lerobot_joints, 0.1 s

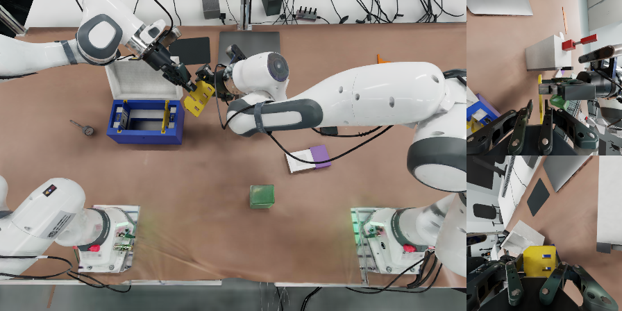R joints 52 32 5 -102 22 179 62, 475 147 226, 33 62 -71, -34 -63 -70, 72. L joints 56 58 -86 -120 15 124 -7, 457 194 251, -34 -62 -70, -34 -62 71, 28. Camera -16 32 933, 31 2 -95, 0 -100 -2
{"right_j1.pos": 52.1, "right_j2.pos": 32.1, "right_j3.pos": 4.6, "right_j4.pos": -101.7, "right_j5.pos": 22.2, "right_j6.pos": 178.5, "right_j7.pos": 61.7, "right_grip.pos": 85, "left_j1.pos": 56.2, "left_j2.pos": 58.2, "left_j3.pos": -86.3, "left_j4.pos": -119.5, "left_j5.pos": 14.8, "left_j6.pos": 124.1, "left_j7.pos": -7.3, "left_grip.pos": 33}

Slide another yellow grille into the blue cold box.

{"right_j1.pos": 52.1, "right_j2.pos": 32.1, "right_j3.pos": 4.6, "right_j4.pos": -101.7, "right_j5.pos": 22.2, "right_j6.pos": 178.5, "right_j7.pos": 61.7, "right_grip.pos": 37, "left_j1.pos": 56.3, "left_j2.pos": 58.0, "left_j3.pos": -86.5, "left_j4.pos": -119.7, "left_j5.pos": 15.0, "left_j6.pos": 124.0, "left_j7.pos": -7.7, "left_grip.pos": 0}
